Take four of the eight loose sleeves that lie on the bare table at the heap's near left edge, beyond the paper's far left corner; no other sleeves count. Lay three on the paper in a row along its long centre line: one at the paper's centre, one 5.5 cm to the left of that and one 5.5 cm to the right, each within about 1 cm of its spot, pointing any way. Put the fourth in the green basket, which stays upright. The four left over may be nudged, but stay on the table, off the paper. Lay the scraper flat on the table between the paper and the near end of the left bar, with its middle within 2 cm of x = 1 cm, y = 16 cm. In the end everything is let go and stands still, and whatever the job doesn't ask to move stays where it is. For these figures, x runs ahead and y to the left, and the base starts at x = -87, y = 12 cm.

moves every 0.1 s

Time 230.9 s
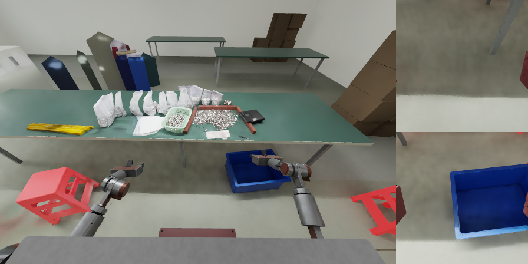C544 R607696391500567574600501499084e612657254 L395705377500567574600499502084e390659239 E500543

R507496494496503501500 B500500499
R515488491492506503500 L500501499
R525481484488508504500 L500502498
R533474479486509504500 L500502499
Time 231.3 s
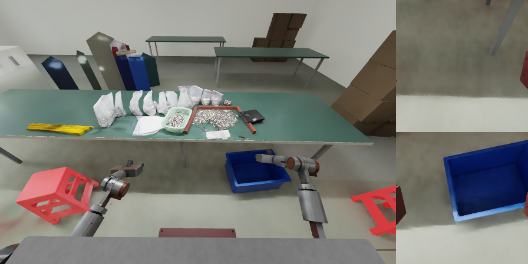C544 R614691384504578563599504489084e613655258 L395705377500567574600499502084e390659239 E500543

R539471475484510504500
R541469473483511505500
R541468473482512505500
R541468472481513505500
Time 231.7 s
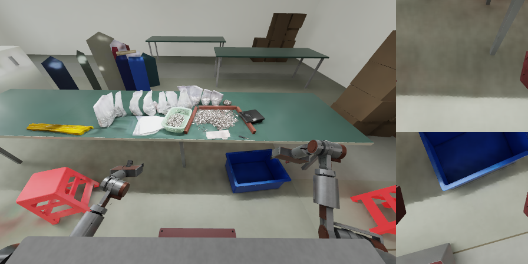C544 R632680371507592538595505469084e621649271 L395705377500567574600499502084e390659239 E500543

R541467473482512506500
R540467473483512506500
R535471477484511505500
R530474481486509504500
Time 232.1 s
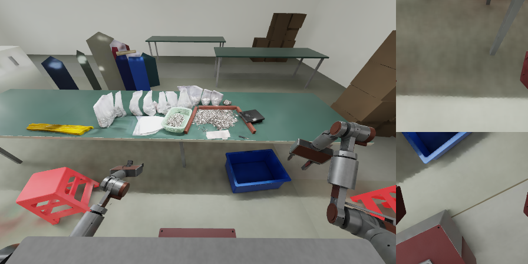C544 R648668359504599511588502452084e631639285 L395705377500567574600499502084e390659239 E500543

R522480486489508504500
R516485491491507503500
R508491496495503502500
R501496500
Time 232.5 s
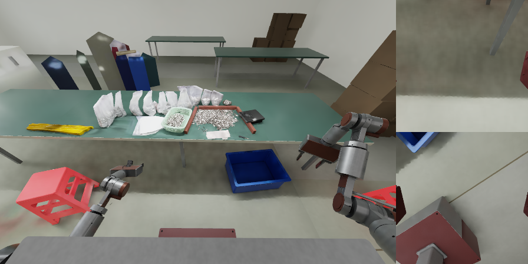C544 R654663355501600499583499444084e636632291 L395705377500567574600499502084e390659239 E500543

R499498501
R499497502
R499497502
R499498501
R499498501
R499497501
R499497501
R499498501
R499498502
R500497502
R500498501
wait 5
B505502503
B509504507
B514505510
B517507511
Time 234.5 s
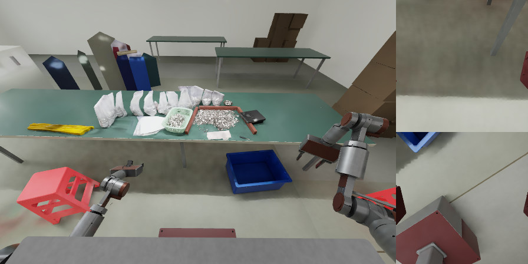C545 R650663360501600499584499446084e633632295 L391704377498567574600499504084e388659239 E500543

B518508512
B518508513
B518508514
B518508514
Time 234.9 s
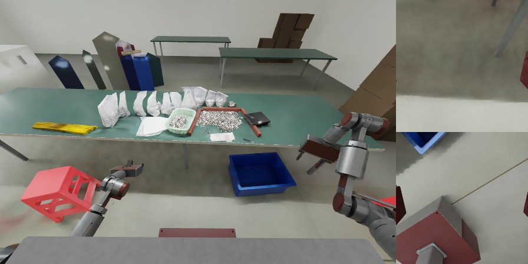C544 R649663354501600499583499444084e631632290 L391704378500567574600499501084e384659240 E500543

B519508514
B519508513
B519508513
B519508513
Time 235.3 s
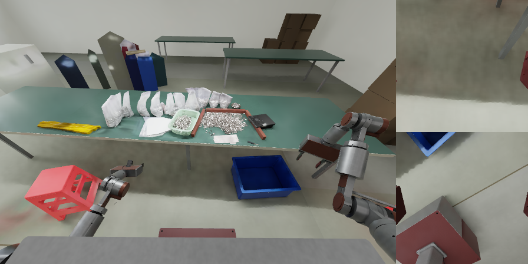C545 R655664351501600499583499444084e637633287 L397705375500567574600499501084e391660236 E500543

B518508514
B518508514
B518508514
B518508514
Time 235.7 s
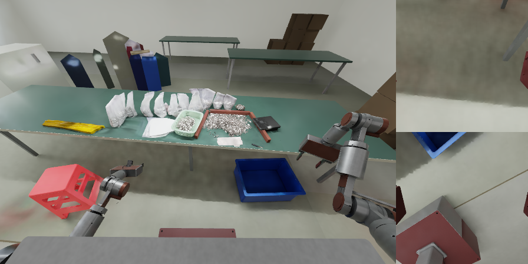C544 R648657355501600499583499444084e630626291 L389698378500567574600499502084e384653239 E500543

B519508514
B519508514
B519508513
B519509513
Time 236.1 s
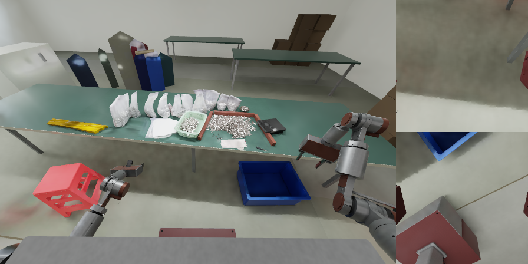C544 R653662356501600499583499445084e635630291 L394703377499567574600499502084e389657239 E500543

B518509513
B518509514
B518508514
B519508514
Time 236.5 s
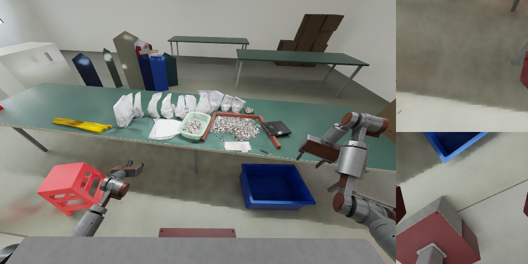C544 R655662357501600499584499445084e638631292 L396704376499567574600499503084e392658238 E500543

B519508514
B519508514
B519508514
B519508513
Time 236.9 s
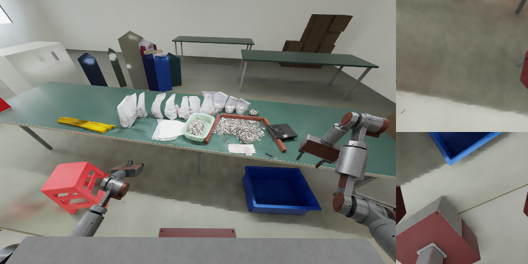C544 R653663358501600499583499444084e635632293 L394705380500567574600499502084e389659241 E500543

B518508513
B518508513
B518508514
B519508514
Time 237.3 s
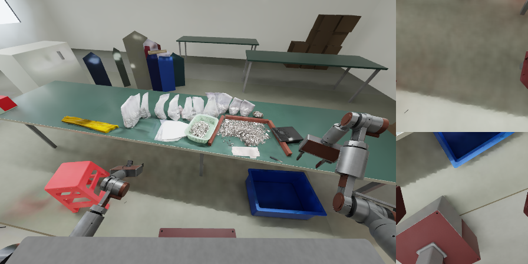C544 R654660355501600499583499445084e636629290 L395702376499567574600499502084e390656237 E500543

B519508514
B519508513
B519508513
B519508513
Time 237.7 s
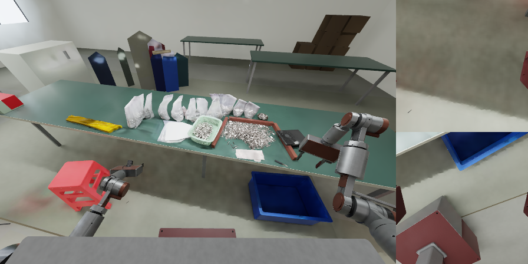C544 R653663355501600499584499445084e636632290 L394705375499567574600499503084e390659236 E500543

B519508514
B519508514
B518508514
B518508514
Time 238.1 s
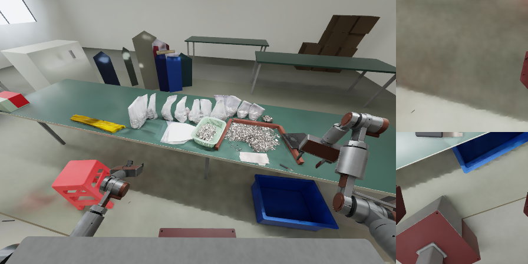C544 R654660357501600499583499444084e636629292 L395702379500567574600499502084e390656241 E500543

B518508514
B519508514
B519508514
B519508513
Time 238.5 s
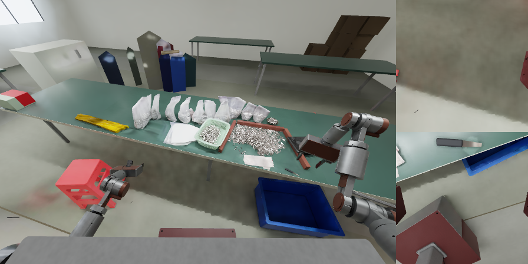C544 R652662357501600499583499445084e634631292 L393704377499567574600499502084e389658239 E500543

B519508513
B519508513
B519508514
B519508514
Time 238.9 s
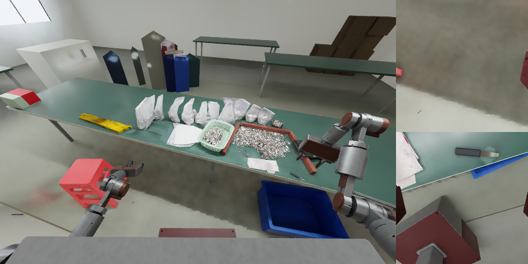C544 R653661360501600499584499445084e636630295 L394702380499567574600499503084e391657241 E500543

B519507514
B519507514
B519507514
B518508514
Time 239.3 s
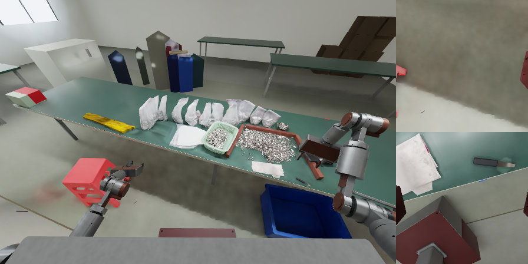C545 R654663353501600499583499444084e635632288 L395704376500567574600499501084e389659238 E500543

B518508513
B518508513
B519508513
B519508514
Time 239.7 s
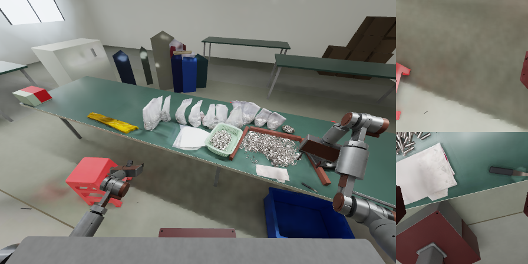C544 R650662359501600499583499444084e631631295 L391704382500567574600499502084e386658243 E500543

B519508514
B519508514
B519508514
B519508514
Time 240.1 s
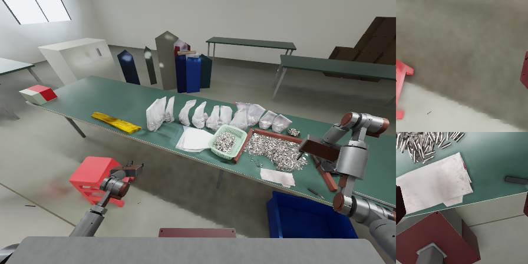C544 R652660356501600499584499445084e634629292 L393702376499567574600499503084e389656238 E500543

B519507514
B519507513
B519507513
B519508513
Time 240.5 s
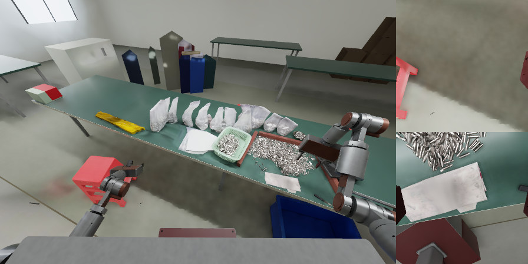C544 R651662354501600499583499445084e633631290 L392704375499567574600499502084e388658237 E500543

B519508514
B519508514
B519508514
B519508514
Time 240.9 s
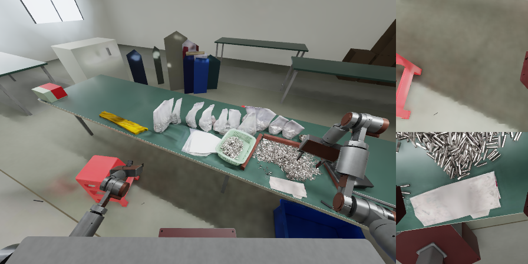C544 R652660357501600499583499444084e634629292 L393702378500567574600499502084e388656240 E500543

B519508514
B519507514
B519507513
B519507513
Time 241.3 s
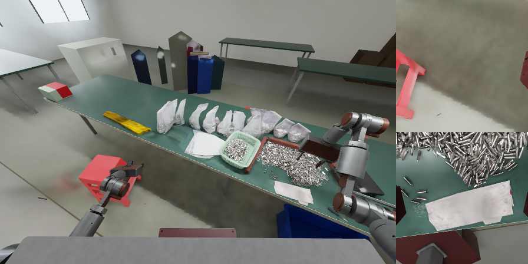C544 R653663353501600499584499445084e635631288 L393704373499567574600499503084e390658234 E500543

B519508513
B519508513
B519508514
B514506510
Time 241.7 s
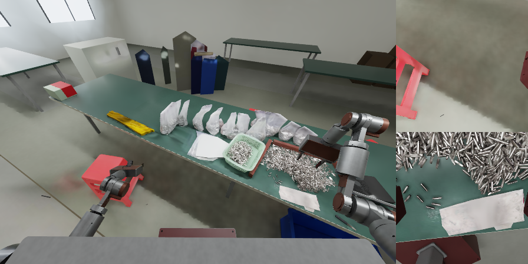C544 R656663357501600499583499444084e638632292 L397705379500567574600499502084e392659241 E500543

B509504507
B505502504
hold
hold
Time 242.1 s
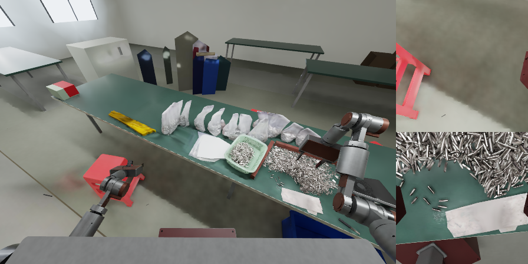C544 R657663357501600499583499444084e638633292 L398705379500567574600499501084e393659241 E500543

hold
hold
R492506501500507500474
R484512502500513500474
R473520504500518500491
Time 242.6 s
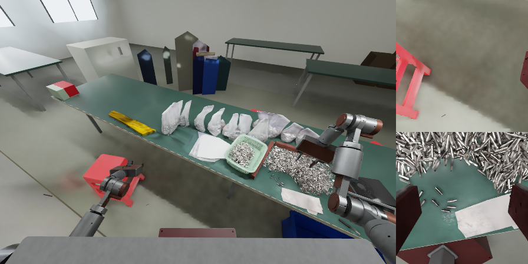C544 R652667357500600499574499433061e633635292 L398705379500567574600499501084e393659241 E500543

R465527505500522500500
R459531506500523500500
R456533506500524500500
R462532505500522500500
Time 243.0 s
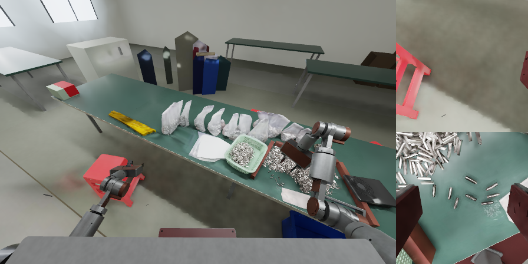C544 R635680360501600500544499410060e617641290 L398705379500567574600499501084e393659241 E500543

R469531504500519500500
R482529502500512500500
R492527500500506500500
R498520500
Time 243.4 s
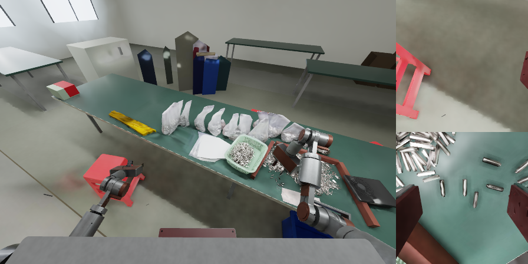C544 R629691361501600500529499404060e609644288 L398705379500567574600499501084e393659241 E500543

R499514500
R500507500
hold
hold
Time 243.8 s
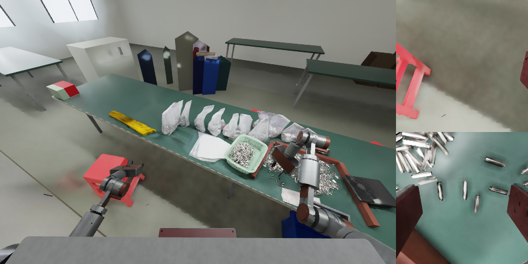C544 R629694361501600500529499404060e608644287 L398705379500567574600499501084e393659241 E500543

hold
R500507500500500500460
R501515500500500500460
R501519499500500501476
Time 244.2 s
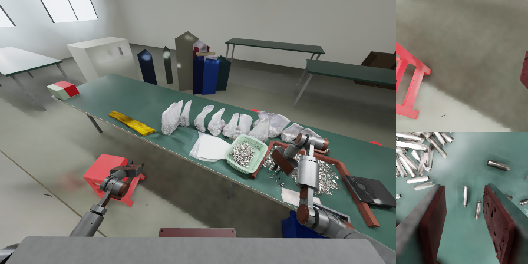C544 R629698361501600500528499404023e608645286 L398705379500567574600499501084e393659241 E500543

R501521499500500501491
R501518499500500500495
R500514500
R500510500
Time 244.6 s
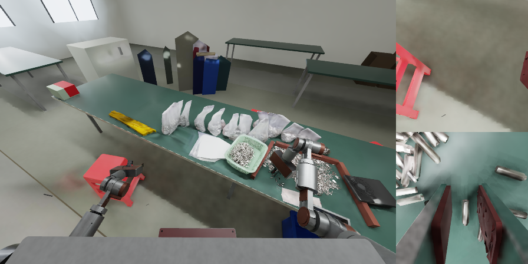C544 R629705361501600500529500404017e608646284 L398705379500567574600499501084e393659241 E500543

R500507499
R500503500500500500483
R500501501500500500484
hold
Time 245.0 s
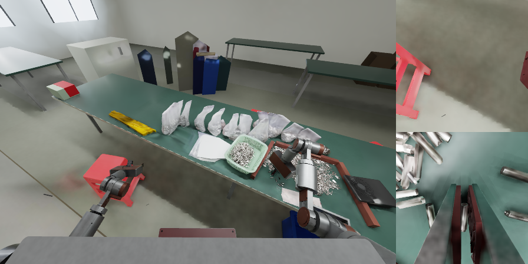C544 R629706362501600500529500404004e608646284 L398705379500567574600499501084e393659241 E500543

hold
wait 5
R497490500
R494479502
R484469508
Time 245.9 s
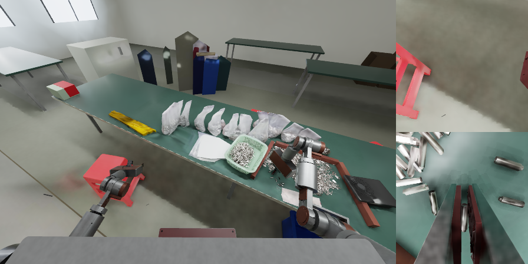C544 R627700362500600499528499404004e607645286 L398705379500567574600499501084e393659241 E500543

R474461515
R465458519
R460459522500501500497
R453474526
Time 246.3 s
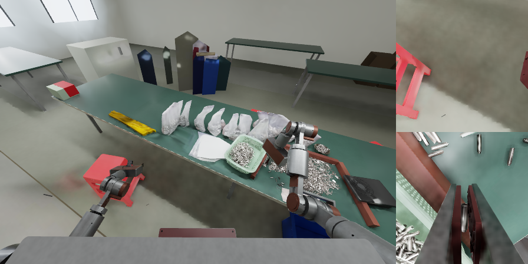C544 R612684371500600499527499404004e599638296 L398705379500567574600499501084e393659241 E500543

R447489529
R450500526500501500497
R456506523
R472517515
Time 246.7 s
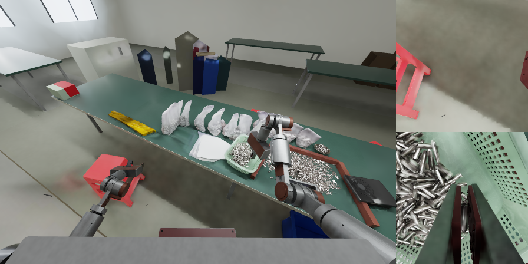C544 R592685381500600499526499403004e589631303 L398705379500567574600499501084e393659241 E500543

R486526507
R495523502500501500498
R499516500
R501508500500501500519
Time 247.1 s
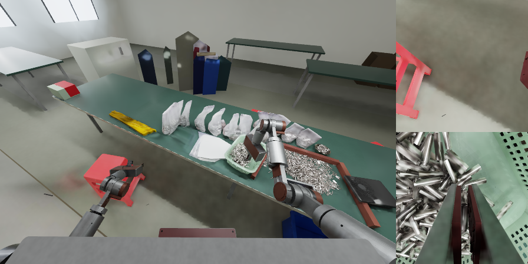C544 R590693382501600500525499403009e587631302 L398705379500567574600499501084e393659241 E500543

R501502500500500500519
R500500500500500500506
hold
hold
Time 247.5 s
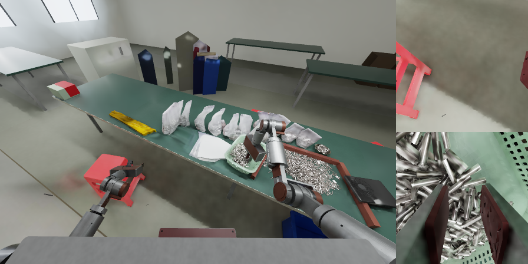C544 R590693382501600499525499403021e587631302 L398705379500567574600499501084e393659241 E500543

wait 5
R500490499
R500479499
R514474490
R527473480500501500500
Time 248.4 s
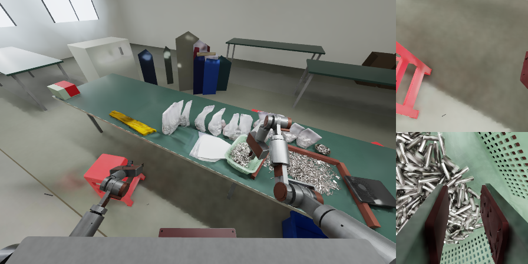C544 R593684379501600500524500403021e589632301 L398705379500567574600499501084e393659241 E500543

R538487469
R545499463500502500500
R547509462
R547515463500502500500
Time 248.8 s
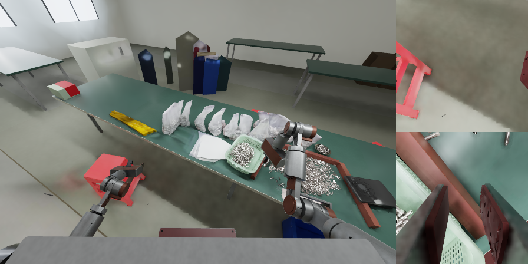C544 R612684364501600500522500402021e598641292 L398705379500567574600499501084e393659241 E500543

R539523469
R530530475
R516531486
R505530496
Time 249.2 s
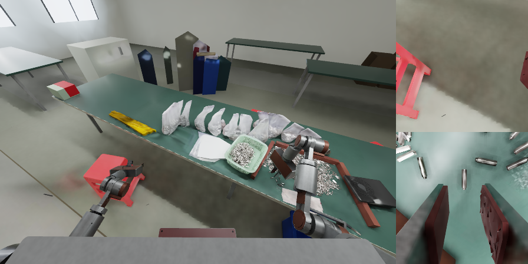C544 R623696356501600500521500402021e604647282 L398705379500567574600499501084e393659241 E500543

R501523499
R500516499
R499508500
hold
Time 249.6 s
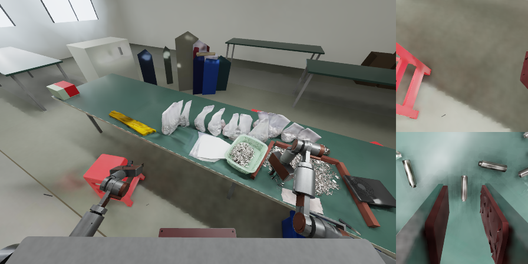C544 R623701355501600500521499402021e603648280 L398705379500567574600499501084e393659241 E500543

hold
hold
R501507500500502500494
R501513501500503500495
R500511500
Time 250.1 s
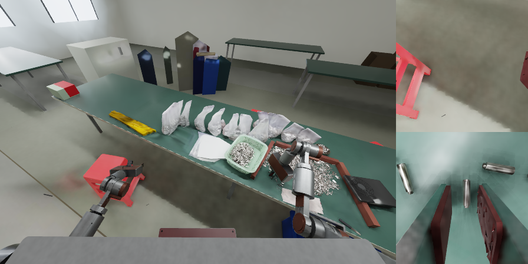C544 R623704356501600500519500402017e603649280 L398705379500567574600499501084e393659241 E500543

R500508499
R500505500500500500483
R500502500500500500483
hold
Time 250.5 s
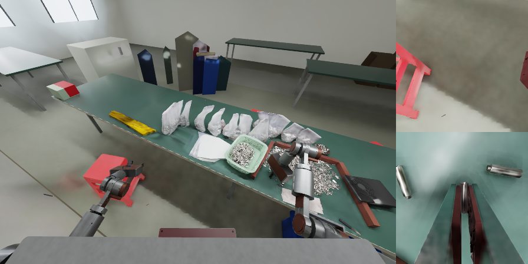C544 R623706356501600500519500402004e603649279 L398705379500567574600499501084e393659241 E500543

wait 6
R503491494
R506483489
R515482474500493500497
R523482460500486500497
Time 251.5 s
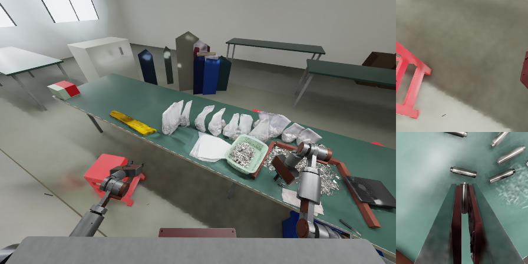C544 R627699347500600500527500404004e607651273 L398705379500567574600499501084e393659241 E500543

R526490456500478500497
R526497456500470500497
R523501462499469499497
R519504467499470499497
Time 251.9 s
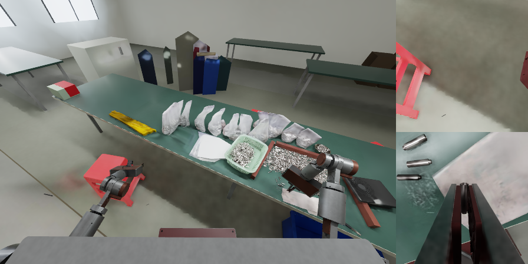C544 R637698330500600500566500425004e619655259 L398705379500567574600499501084e393659241 E500543

R511512480500480500497
R506520491500489500497
R502516497500494500497
R501511499
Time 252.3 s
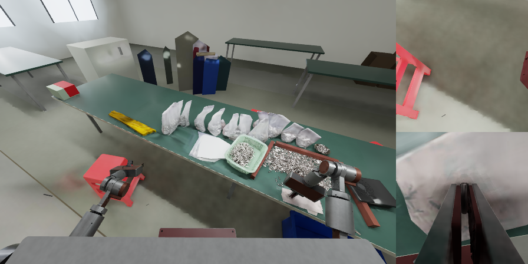C544 R639704326500600500577500436004e624655252 L398705379500567574600499501084e393659241 E500543

R500505500500500500518
R500501499500500500518
R500501500500500500507
hold
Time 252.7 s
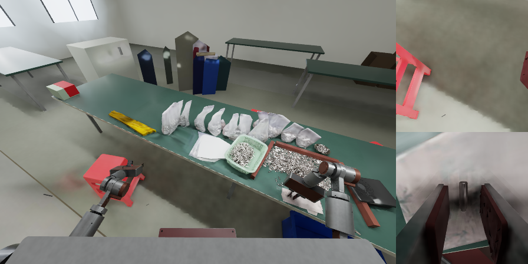C544 R640705326501600500577499436021e624655252 L398705379500567574600499501084e393659241 E500543

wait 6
R498490504
R496481508
R492477521500495500500
R487476530500491500500
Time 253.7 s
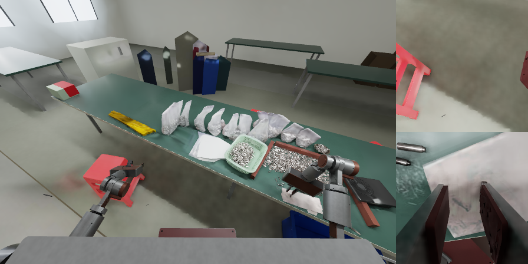C544 R636697332500600500580500440021e624654259 L398705379500567574600499501084e393659241 E500543

R485482536501481500500
R484490538500472500500
R486496534500470500500
R488500531501468500500
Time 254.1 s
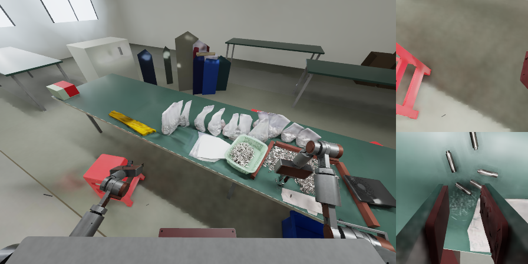C544 R630694347500600499598500479021e626649272 L398705379500567574600499501084e393659241 E500543

R493510520500475500500
R497518510500483500500
R499517503500492500500
R500513500
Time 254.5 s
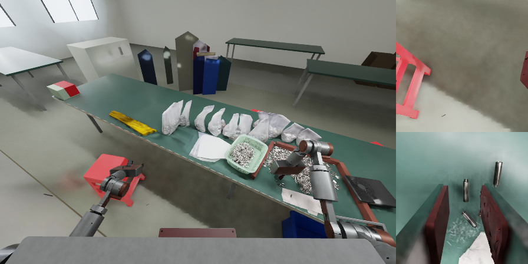C544 R629700351500600500600500501021e628648274 L398705379500567574600499501084e393659241 E500543

R500508500
R500502500
hold
hold
R500505499500500500495
